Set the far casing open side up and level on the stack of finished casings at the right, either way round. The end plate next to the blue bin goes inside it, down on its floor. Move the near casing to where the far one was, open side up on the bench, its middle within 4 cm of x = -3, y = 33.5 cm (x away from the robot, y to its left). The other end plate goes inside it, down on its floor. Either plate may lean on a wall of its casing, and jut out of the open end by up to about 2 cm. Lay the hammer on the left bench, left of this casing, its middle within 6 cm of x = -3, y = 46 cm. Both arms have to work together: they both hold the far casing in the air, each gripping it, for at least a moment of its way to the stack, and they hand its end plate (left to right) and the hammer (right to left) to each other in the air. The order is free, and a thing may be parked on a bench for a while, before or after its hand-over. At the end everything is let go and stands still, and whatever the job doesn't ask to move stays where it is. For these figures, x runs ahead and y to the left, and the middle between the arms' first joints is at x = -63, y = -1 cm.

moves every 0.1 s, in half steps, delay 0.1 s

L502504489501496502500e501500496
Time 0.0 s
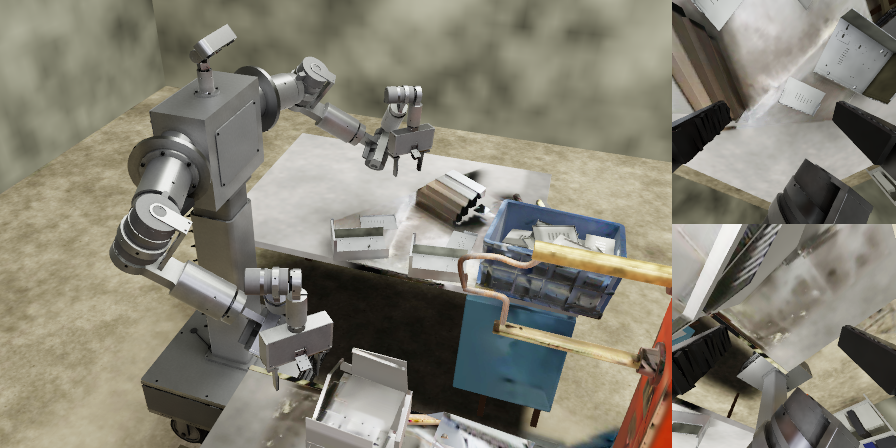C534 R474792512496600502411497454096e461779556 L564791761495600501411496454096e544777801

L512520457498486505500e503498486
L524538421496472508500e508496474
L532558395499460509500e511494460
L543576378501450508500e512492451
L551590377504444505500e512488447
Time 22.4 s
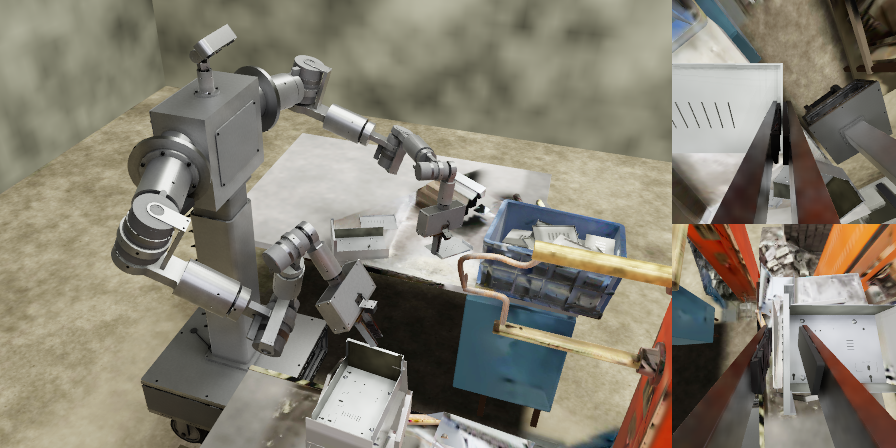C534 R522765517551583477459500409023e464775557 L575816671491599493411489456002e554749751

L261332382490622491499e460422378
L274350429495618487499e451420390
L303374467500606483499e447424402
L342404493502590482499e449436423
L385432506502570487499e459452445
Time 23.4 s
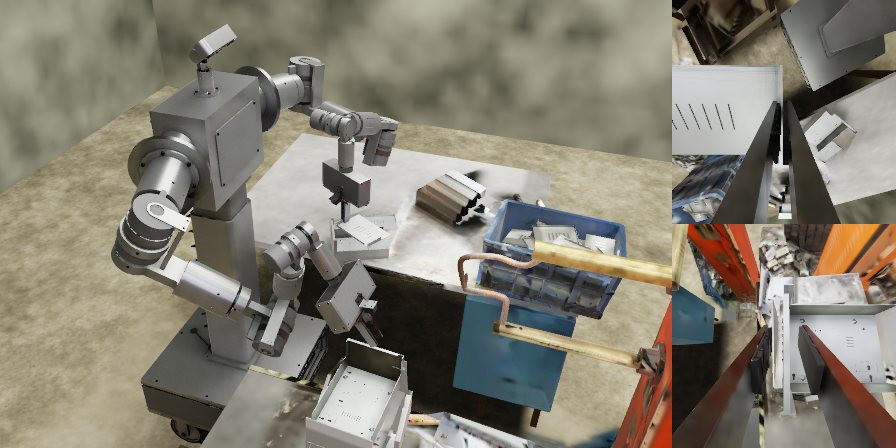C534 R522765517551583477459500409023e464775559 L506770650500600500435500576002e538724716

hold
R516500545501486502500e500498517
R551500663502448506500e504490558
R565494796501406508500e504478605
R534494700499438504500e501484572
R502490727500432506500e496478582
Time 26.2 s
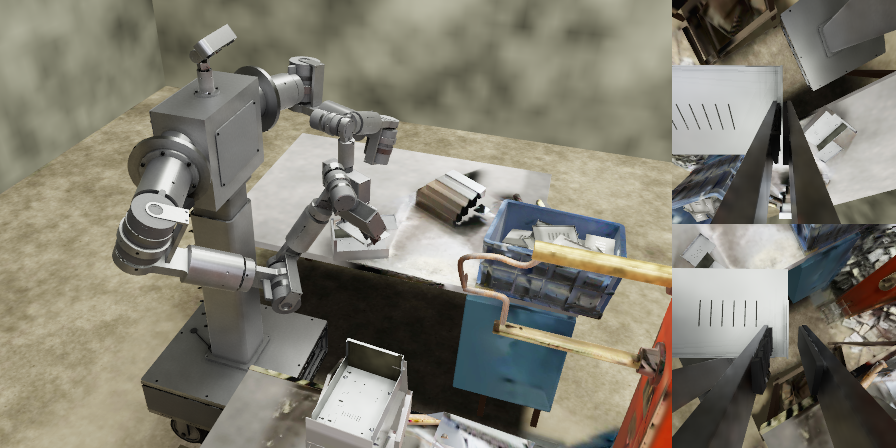C534 R524767620535588530565500424022e461770588 L506770650500600500436500577002e539723716

R503502501
R503504501
R503506501
R503504501
R503504501e505502485
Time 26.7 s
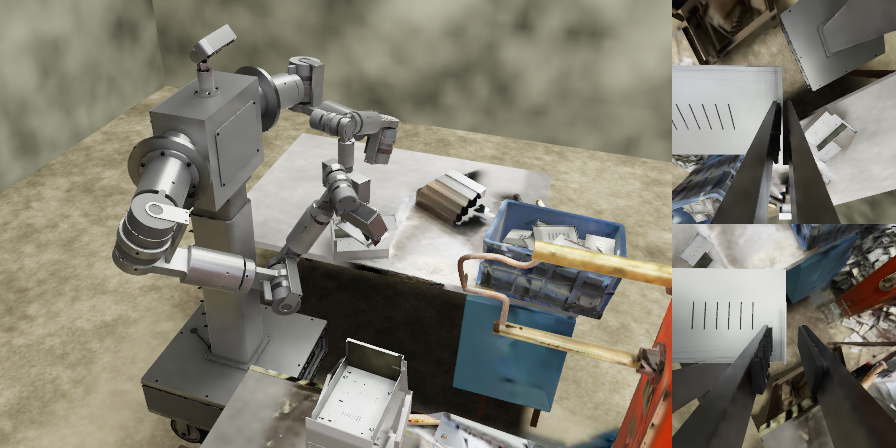C534 R525768621535589530565500424022e461770587 L505770650500600500436500576002e539722716

Re506502483
R501502497501500502478 Le503490503
R500500500503500501478 Le503490503
hold
hold
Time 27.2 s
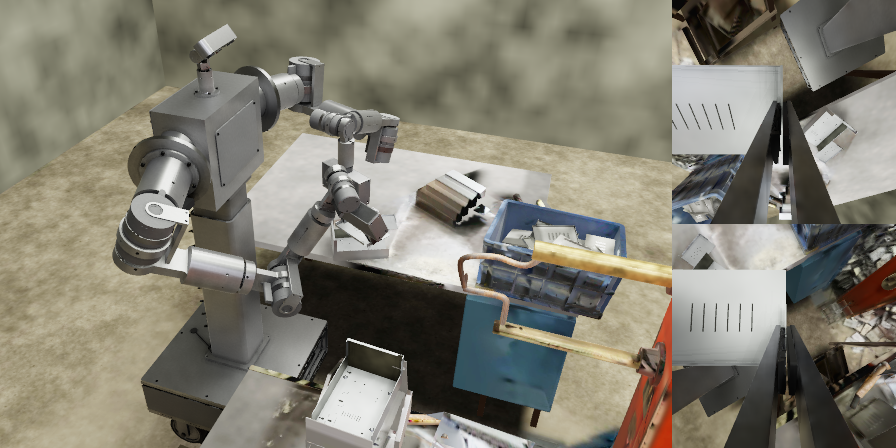C534 R525768621535588531564501424002e462770585 L505770650500600500436500577002e539721717

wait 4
R500492500 L500492500
R500484500 L500484500
R500488500 L500488500
hold
hold
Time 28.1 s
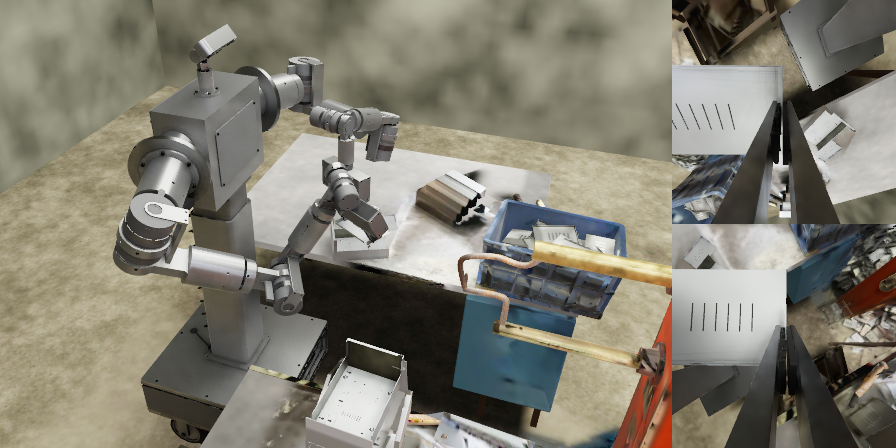C534 R525766621535588531565501424002e463769586 L505768650500600500436500577002e539720716

hold
L500500500500500500520
L500500500500500500520
L500500500500500500508
hold
hold
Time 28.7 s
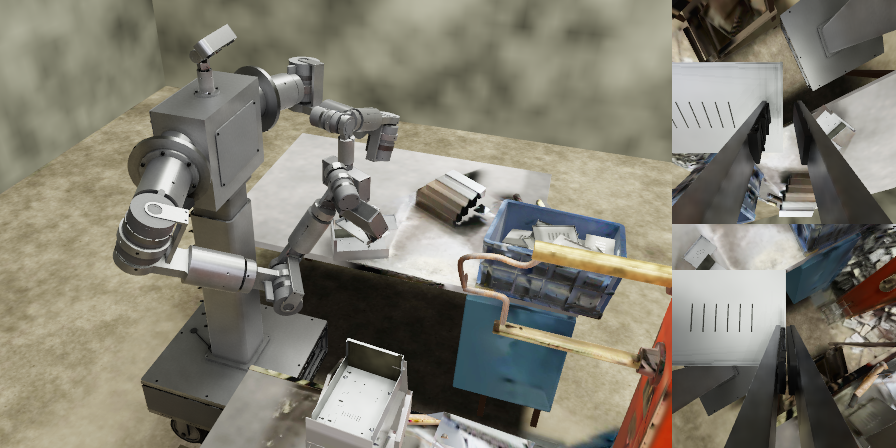C534 R525766621535588531565501424002e463769586 L505768650500600500436500577021e539719716

hold
L500490500
L500480500
L500476500499500498513
L500476500499500498513
L499478498
L499478498
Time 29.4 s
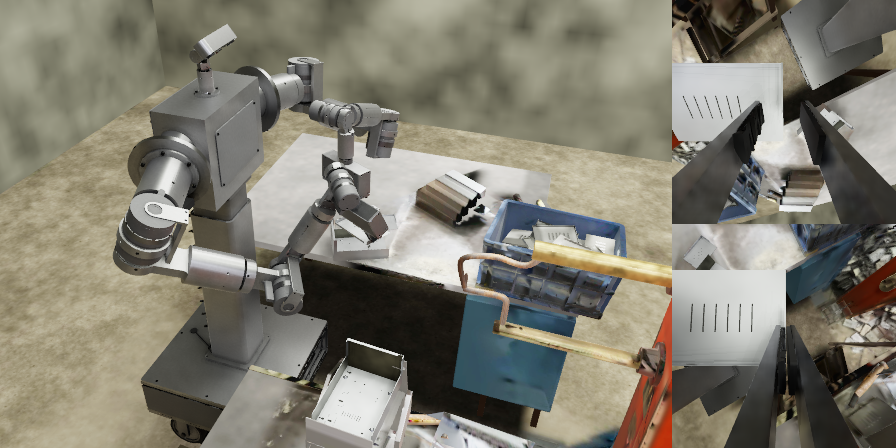C534 R525766621535588531565501424002e463769586 L506763650500600500435500576034e539716716

L500486500
L500496500
hold
hold
R512498468497508499499e504500488
R540494375497526497499e513502455
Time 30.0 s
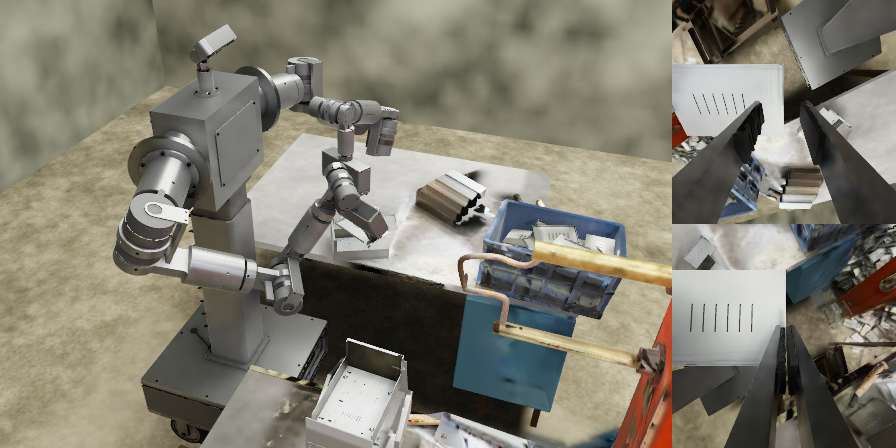C534 R526766620535588530564501423002e463769584 L506760650501600500435500576034e538715716

R557488260495548493499e524502413
R540482166494566494499e528500377
R513488289497542497499e516498422
R482486268499548498499e511496409
R432482150500576500499e510490362
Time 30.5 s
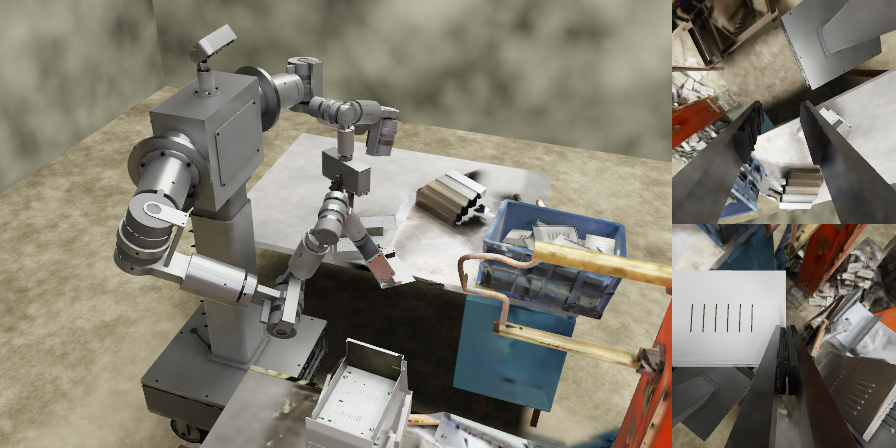C534 R534763560547588509526496404002e467769563 L506760650501600500435500576034e538715716

R443488272500552500499e504492407
R416492305502548499499e496492412
R364492249506564500499e490486384
R356494284508560499499e486484390
R406498381506536500499e489490434
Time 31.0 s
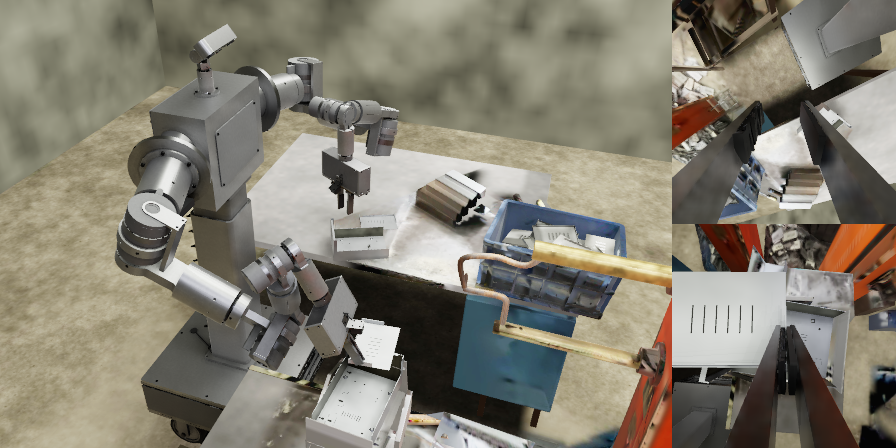C534 R508760491545588485470499405002e468766536 L506760650501600500435500576034e538715716

R463500458502514499499e495496474
R494498494
R500500500
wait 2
L510510503e507508508
L539542514498508501500e528532530
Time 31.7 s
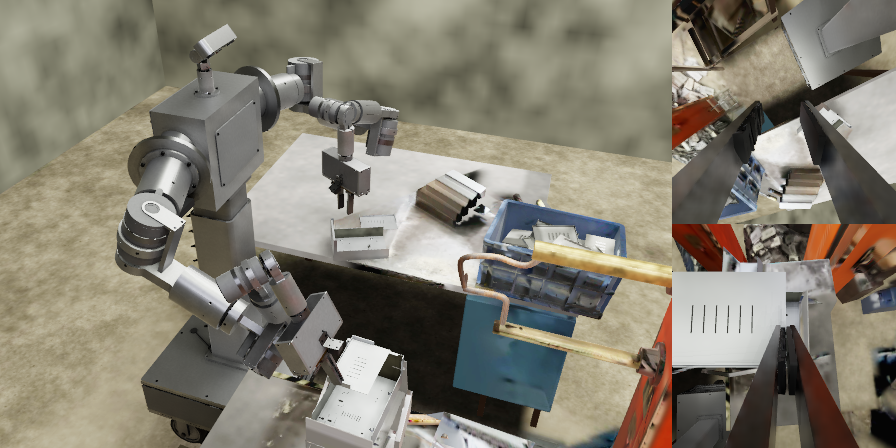C534 R499760481543588481459500409002e466765529 L506761650501600500436500576034e540716717

L573586531496516499500e552562562
L593624558497520497500e566588593
L599654585499528496500e567606620
L590676612501534496500e559614645
L568682639503536497500e544614661
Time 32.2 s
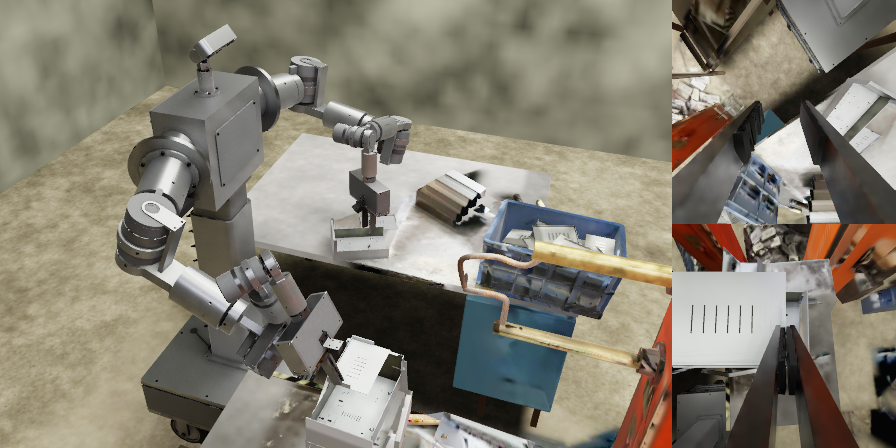C534 R499760481543588481459500409002e466765529 L527790664503600496454505588034e552735739

L540674658506538500500e525602670
L514654661508538504500e510584662
L494622647506534504500e497562644
L483586617504526505500e492542613
L486550573503516503500e492522567
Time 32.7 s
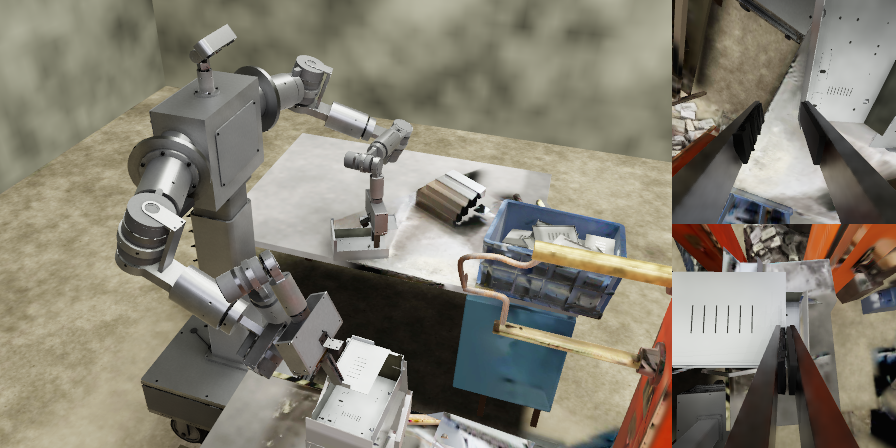C534 R500760481543588481459500409002e466765529 L532831705501600499489501599034e557757778

L494520530e496508525
L498504507
hold
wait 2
R504528501e490520512
R508592499500498500499e464568543
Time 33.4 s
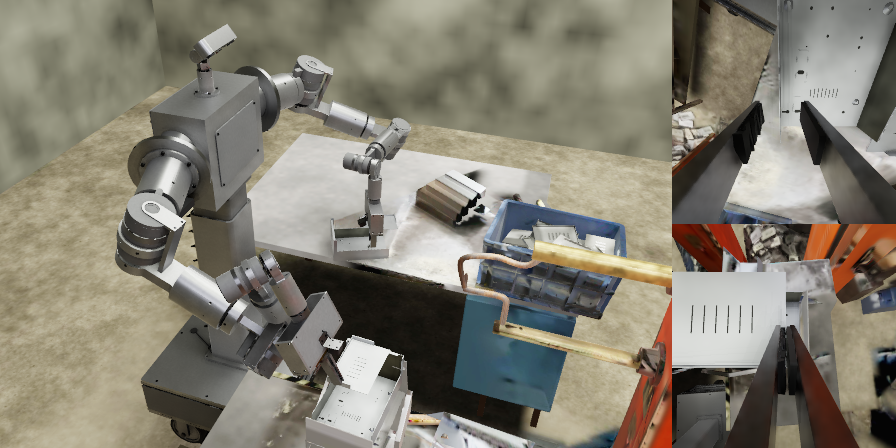C534 R500761481543588481459500409002e465767530 L531834709500600500492500600034e556759785

R503640501e438598565
R493620505e443580555
R491556505e473536525
R497512503
hold
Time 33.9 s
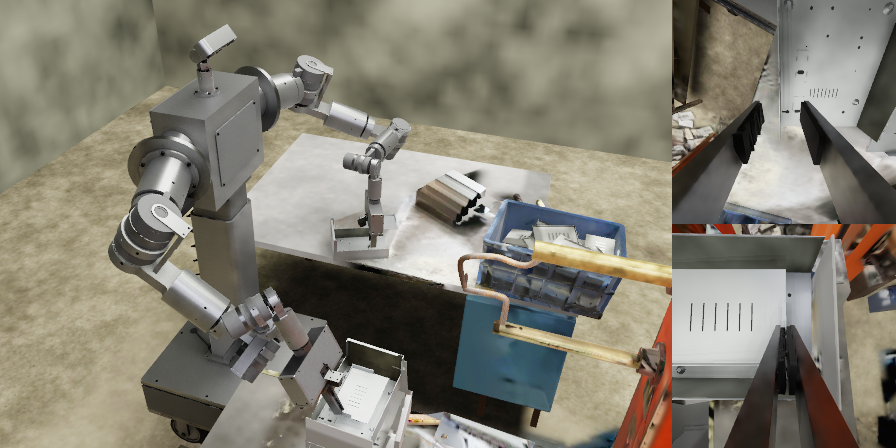C534 R500784481543588481460500408002e456782540 L531834709500600500492500600034e556760785

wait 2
R500508500 L499512498
R500516500 L499524498
R500520500 L500528500
R501512502 L500516500e486526503
R501508502501502502499 L498516501e482530504
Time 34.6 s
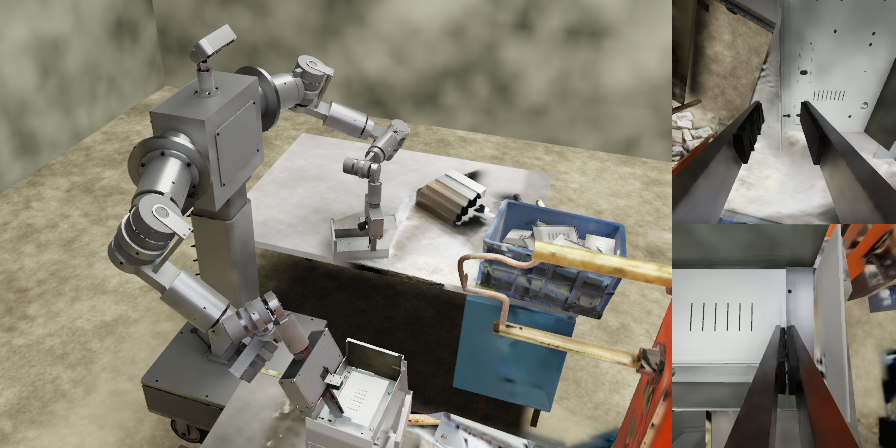C534 R500786481543588481460500408002e454784541 L531838708500600500491500600034e555762785

R500510500e486512490 L496524499
R500512500e481516490 L497526499
R497510499 L499520498
R500508500 L500518500
R500508500 L500518500e484526504
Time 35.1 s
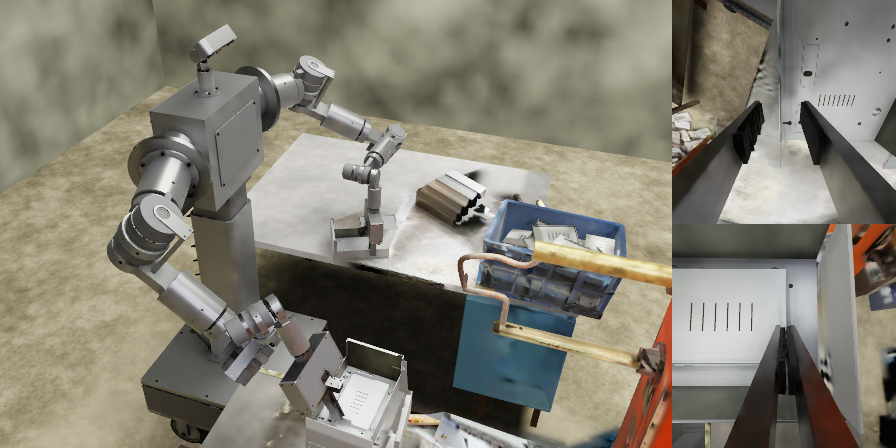C534 R500789481542589481459500409002e452786540 L531843708500600500491500600034e552767786

R500506500 L500514500e482526504
Re488508490 L496512499
Re489508487 L497510499
R497502499500500500520 L500506500500500500466
R500500500500500500520 L500502500500500500466
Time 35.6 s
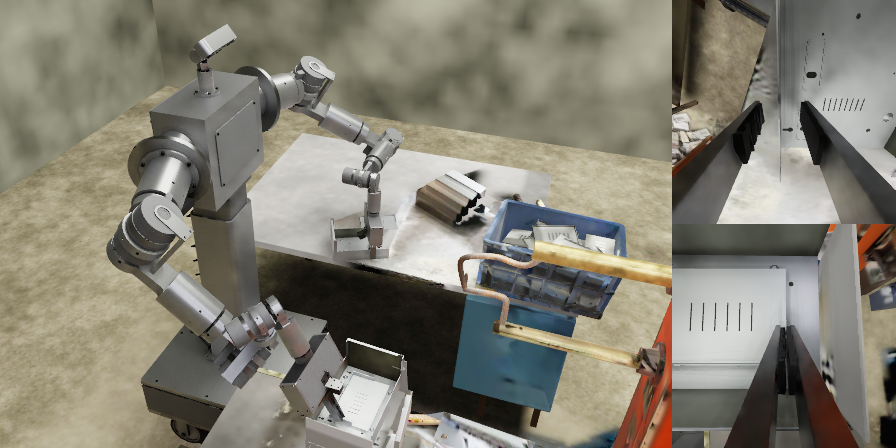C534 R500790481543589481459500409008e450787539 L531847708500600500491500600022e550770786

R500500500500500500508 L500500500500500500490
hold
hold
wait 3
R500490500 L500494500
R500480500 L500488500
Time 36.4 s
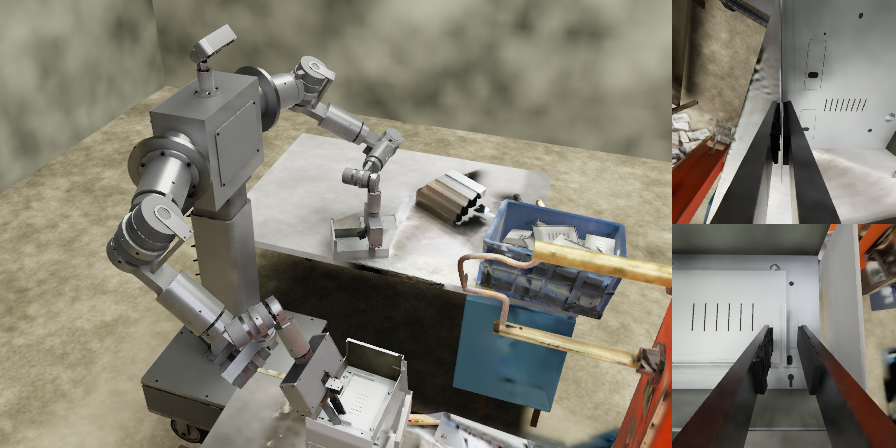C534 R500789482543589481460500409021e450787538 L531847708500600500491500600002e550770786

R500476500500500500517 L499482498e494510500
R500476500500500500517 L499478498e492512501
R501476497500500500505 L497478499
R501476497e502492476 L500476500
R500486500e496498482 L502486499
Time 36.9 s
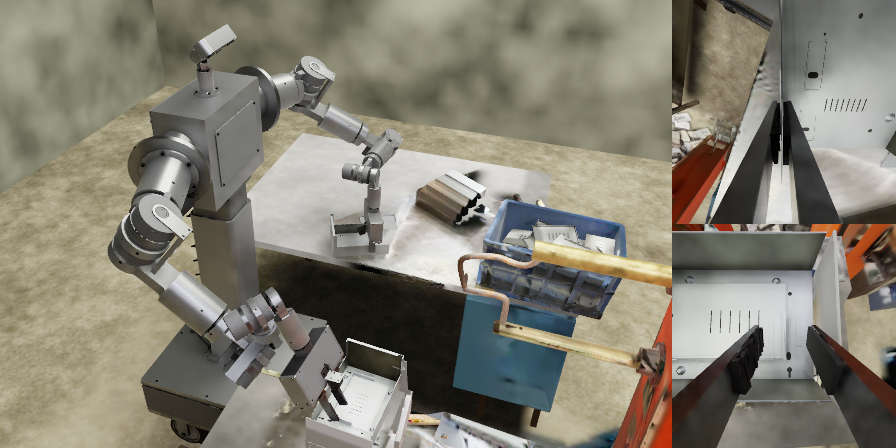C534 R500783482542589482459501409038e453784536 L531842708500600500491500600002e549771786

R499496498 L501496497
hold
hold
L502498499500498500498e500500500
L508498499500490500498e501500502
L518500498500482500498e501498502
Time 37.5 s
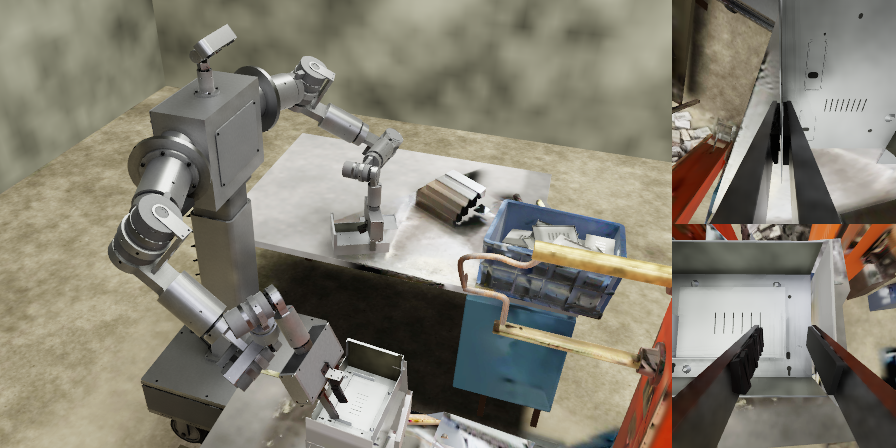C534 R500782481542589482459500409038e453784533 L531840708500600500489500599002e550771786

L526500497500474500498e501498502
L532498495499464498498e501500502
L539498496499458498498e501500502
L545498496499452498498e499500504
L551498499499446498498e501500504
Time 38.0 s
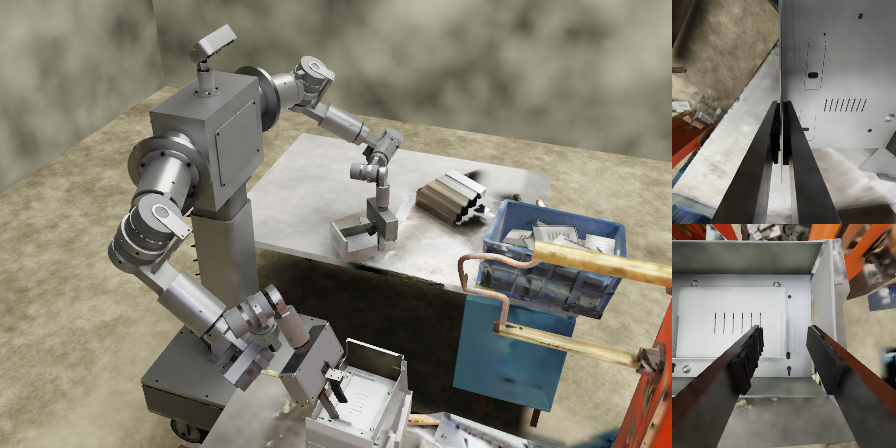C534 R500782481542589482459500409038e453783533 L540840707501600500458501591002e550770786

L555498499499442498498e501500504
L558498502499436498498e499500504
L559498504497434499498e500500506
L562498505497432499498e500500506
L563498509497430499498e501500504
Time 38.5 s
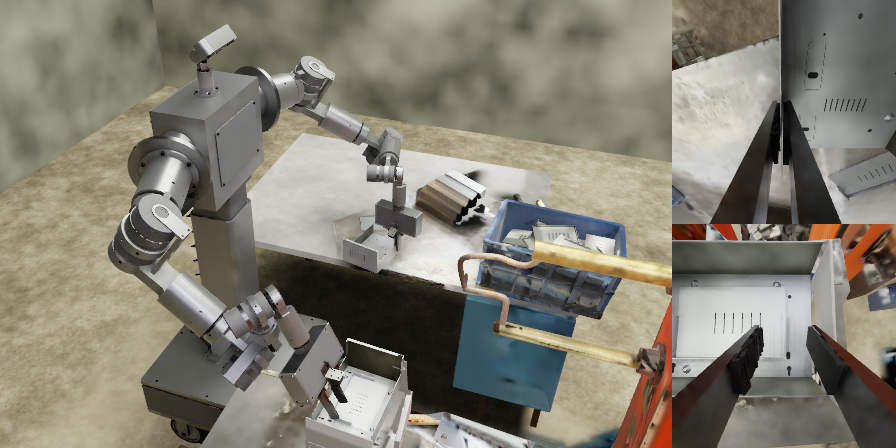C534 R500782481542589482459500409038e453783533 L555840708503600500414502552002e550770787

L560496512498430501498e501500504
L559498517498430501498e501500504
L559498517498428501498e501500504
L556498518500430500498e501500502
L552498519500434500498e501500502
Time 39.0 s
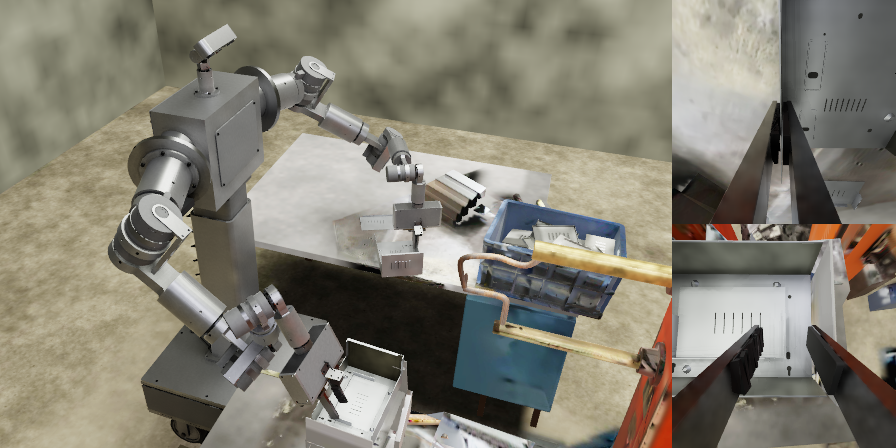C534 R500782481542589482459500409038e453783533 L571839712503600500401503486002e550770789

L548500521498436501498e499500504
L544500522499440503498e500500506
L540500522499444503498e499500504
L535500519498450501498e499500504
L528502518498456501498e499500504
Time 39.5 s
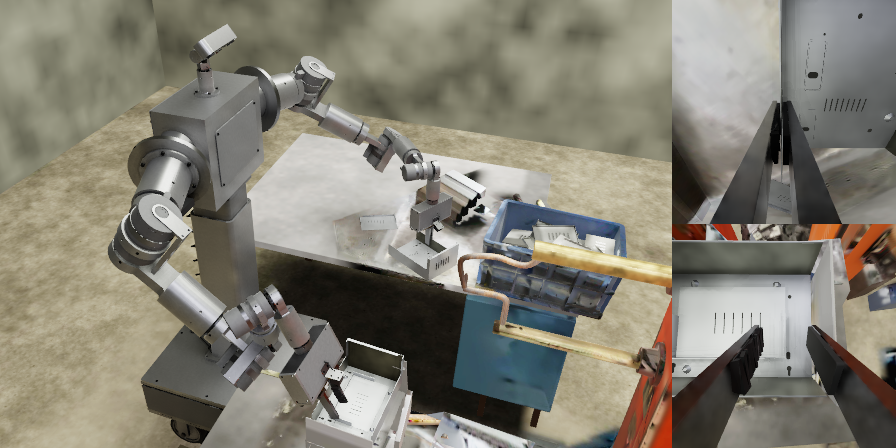C534 R500782481542589482459500409038e453783533 L584839718501600501428501431002e550770790

L523502517501462502498e501500502
L520500514501470502498e500500500
L513500508498480501498e500500500
L506500504500488500498e501500502
L503500503e500500500
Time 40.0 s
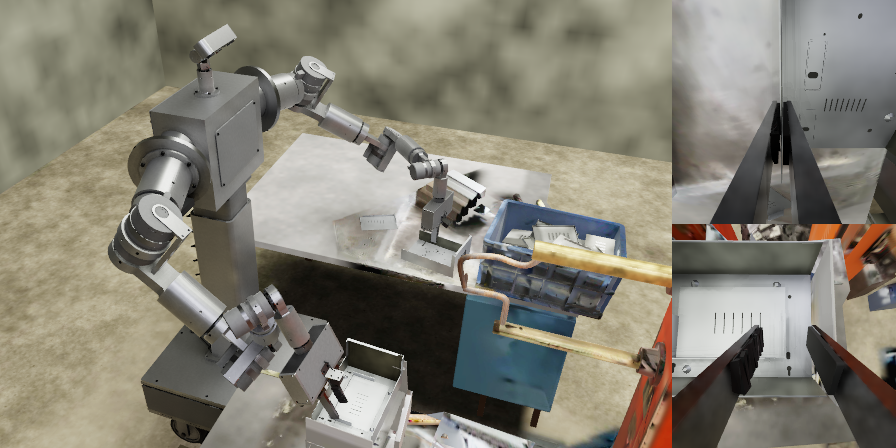C534 R500782481542589482459500409038e453783533 L589840721500600500446500416002e550770790

hold
hold
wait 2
R502464499e518476485
R502396499e551428454
R501382497e555416446
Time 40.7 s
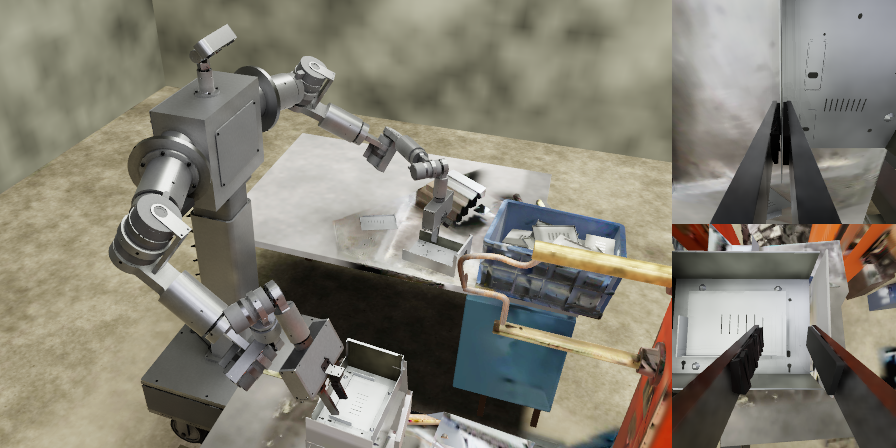C534 R500776482542589482460501409038e455780531 L589840721500600501447501415002e550770790

R501438496e526456471
R499486498
hold
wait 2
R521502516499496503500e508496516
R571502559494486513500e531484557
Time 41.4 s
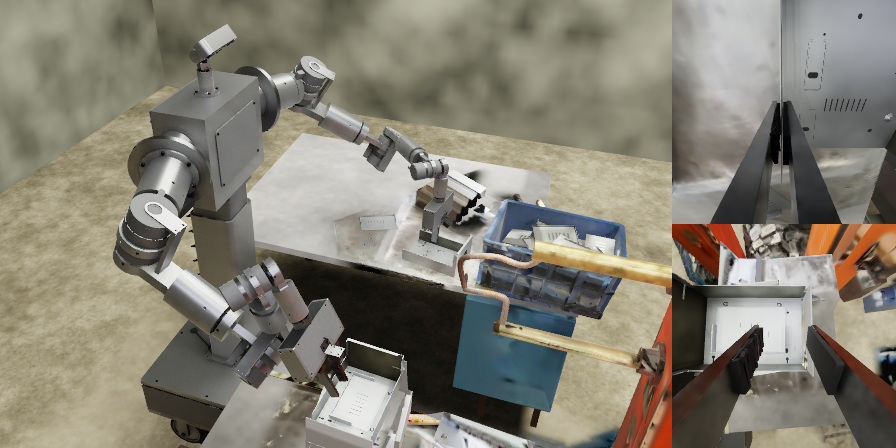C534 R501765482542589482460500408038e462770528 L589840721500600501447501415002e550770790

R621494616485474523500e550468601
R641478655471466525500e556456631
R633460667461464523500e545448637
R605450649463470516500e532450618
R563460596473482508500e517466575
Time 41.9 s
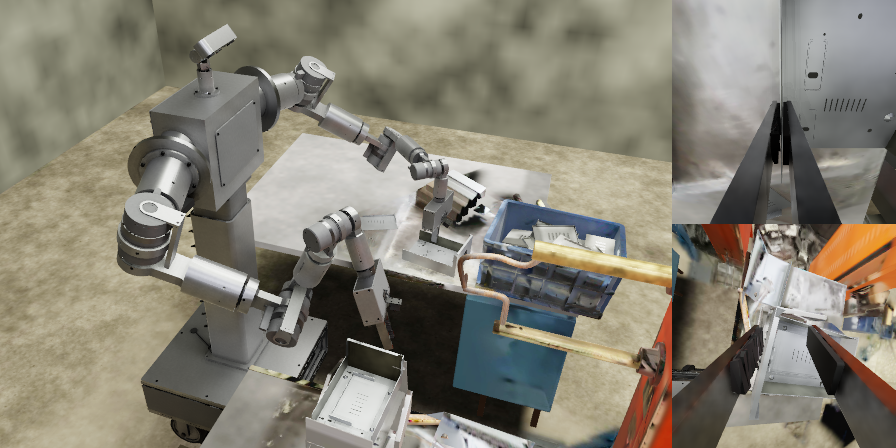C534 R531760515530590469486472405038e473762552 L589840721500600501447501415002e550770790

R523482540488492502500e506486530
R505496509
hold
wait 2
R506510500e497508497
R529542502492498501500e486530486
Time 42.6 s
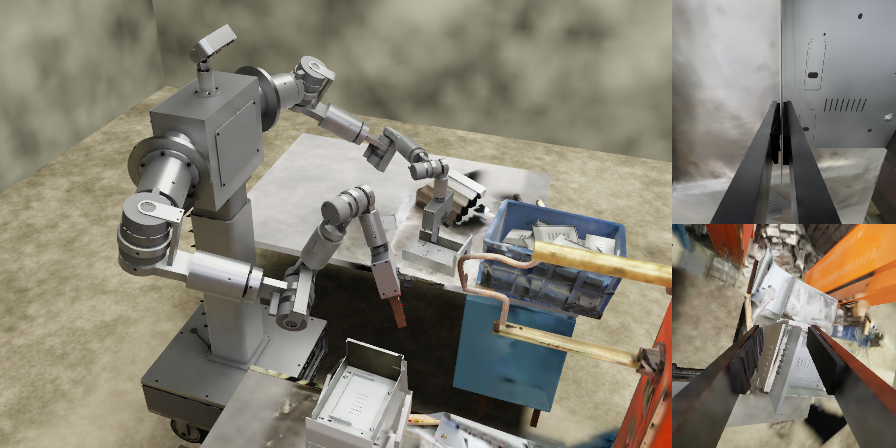C534 R537756523530588463492464407038e474760560 L589840721500600501447501415002e550770790

R551586507484496502500e471558474
R560634514484494502500e457578464
R553680523488494502500e444590458
R532718531493494505500e435592456
R505734532499494509500e430584455
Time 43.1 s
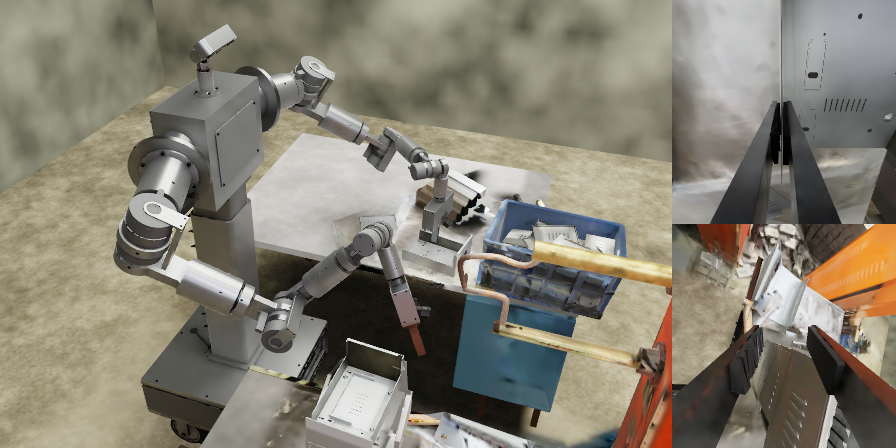C534 R551790528532583455496454411039e465775553 L589840721500600501447501415002e550770790

R477724525504498511500e436570457
R464684517505502509500e445552467
R469614507502502506500e465532479
R484544502e487512492
R497508499
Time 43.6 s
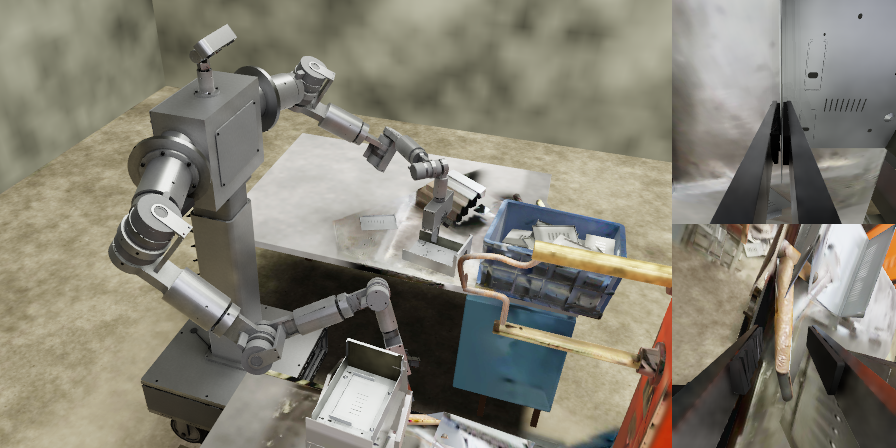C534 R547834534528586458500456410039e451790544 L589840721500600501447501415002e550770790

hold
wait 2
R502510495 L500508500
R507520489 L500514500
R506524487 L498518501498502501498
R503518490 L498514501
